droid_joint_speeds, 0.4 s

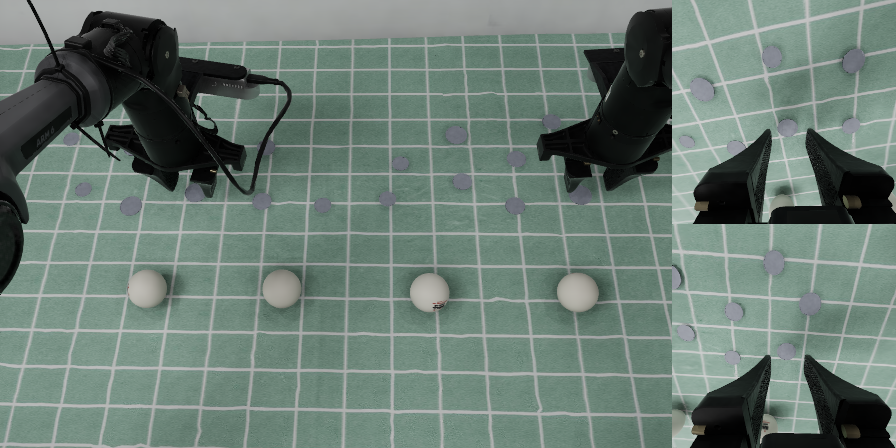R joints 7 118 -83 0 56 2, 407 -261 40, 5 0 -100, 5 -100 0, 38. L joints -15 124 -93 -3 60 -2, 417 179 30, 3 1 -100, -20 -98 -1, 38. Camera 10 -13 689, 47 4 -88, 0 -100 -4

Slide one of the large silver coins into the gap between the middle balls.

[0.00, 0.00, 0.00, 0.00, 0.00, 0.00, 0.62, 0.00, 0.03, 0.07, 0.00, -0.10, 0.01, 0.63]
